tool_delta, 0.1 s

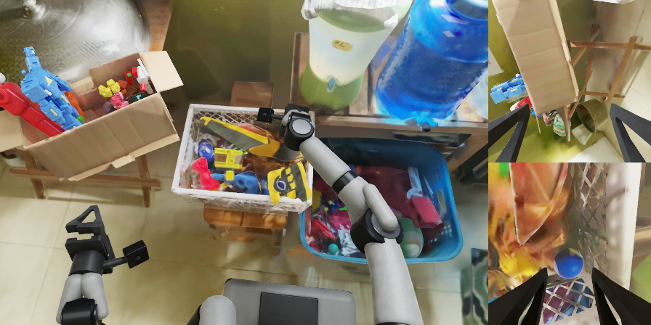R 85 947 539, -7 95 30, 24 -28 93, 50. L -357 703 179, -18 47 87, -6 87 -48, 89. Camera 1388, -6 91 41, 100 6 0

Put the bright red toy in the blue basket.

R502507450501506502502 L500500500500500500499
